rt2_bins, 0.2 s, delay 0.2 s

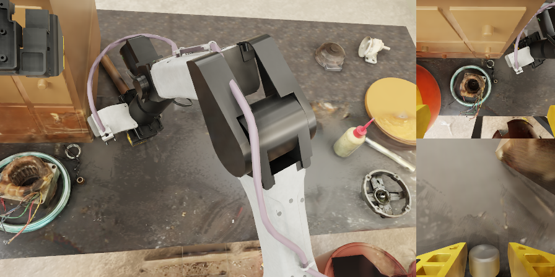R 396 39 18, 10 36 -93, 86 44 27, 33. L 278 159 380, 47 1 -88, 2 -100 0, 94. Camera 1 -4 702, 47 -16 -87, -8 -99 14

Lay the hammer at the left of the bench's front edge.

0 130 127 147 131 124 119 255 128 128 128 128 128 128 0
